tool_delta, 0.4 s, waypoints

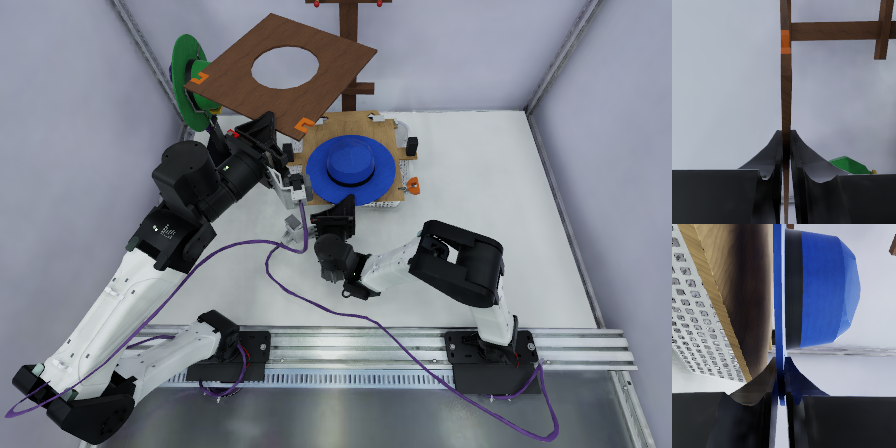R 4 689 432, -1 3 100, -1 -100 3, 4. L -126 419 423, 61 1 79, -1 100 -1, 5. Camera 842, -3 88 47, 100 4 0

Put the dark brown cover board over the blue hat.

R498468503500500501496 L500499500499501499495
